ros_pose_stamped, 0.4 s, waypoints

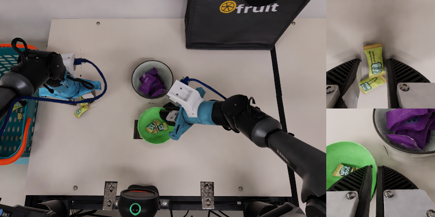R 287 -27 194, 22 64 -74, 85 -49 -17, 7. L 331 238 162, -1 0 -100, 14 -99 -1, 32. Camera 109 -25 847, 27 1 -96, 0 -100 -1
right_pose: {position: {x: 0.2866, y: -0.0270, z: 0.1940}, orientation: {x: -0.822, y: -0.440, z: -0.265, w: 0.247}}
right_gripper: {position: 0.0065}
left_pose: {position: {x: 0.3306, y: 0.2377, z: 0.1622}, orientation: {x: -0.998, y: -0.070, z: 0.002, w: 0.002}}
left_gripper: {position: 0.0324}

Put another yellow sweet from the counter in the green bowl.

right_pose: {position: {x: 0.2867, y: -0.0271, z: 0.1940}, orientation: {x: -0.822, y: -0.440, z: -0.265, w: 0.247}}
right_gripper: {position: 0.0000}
left_pose: {position: {x: 0.3328, y: 0.2367, z: 0.1553}, orientation: {x: -0.997, y: -0.071, z: -0.004, w: 0.000}}
left_gripper: {position: 0.0284}
